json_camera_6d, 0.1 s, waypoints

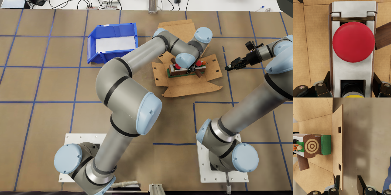R 498 -177 1001, -72 32 61, 68 13 73, 29. L 248 -181 1013, -1 31 95, -14 -94 31, 62. Camera 959, 1 -31 -95
{"right": {"position": [0.498, -0.177, 1.001], "rotation": [-0.156, -0.939, 0.308, 0.676, 0.126, 0.726], "gripper": 0.029}, "left": {"position": [0.248, -0.181, 1.013], "rotation": [-0.991, 0.125, -0.054, -0.136, -0.941, 0.310], "gripper": 0.062}}

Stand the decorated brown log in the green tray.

{"right": {"position": [0.498, -0.178, 1.001], "rotation": [-0.156, -0.939, 0.305, 0.674, 0.124, 0.728], "gripper": 0.029}, "left": {"position": [0.248, -0.180, 1.019], "rotation": [-0.991, 0.122, -0.053, -0.133, -0.941, 0.310], "gripper": 0.022}}
